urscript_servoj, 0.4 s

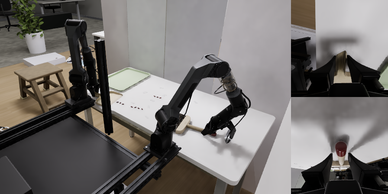R joints -34 121 -60 28 60 27, 261 -374 16, -10 55 -83, -99 -17 0, 44. L joints 28 92 -15 -9 17 -67, 129 367 14, 0 -5 -100, 97 24 -1, 31. Camera -579 -717 688, 65 58 -49, 67 -75 0
servoj([-0.5901, 2.1186, -1.0490, 0.4805, 1.0480, 0.4637]) # right
rq_move(143) # right
servoj([0.4940, 1.6124, -0.2568, -0.1609, 0.3042, -1.1716]) # left
rq_move(176) # left

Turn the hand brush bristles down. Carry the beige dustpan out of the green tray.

servoj([-0.5848, 2.1182, -1.0561, 0.4826, 1.0705, 0.4626]) # right
rq_move(142) # right
servoj([0.4865, 1.6030, -0.2574, -0.1575, 0.2979, -1.1808]) # left
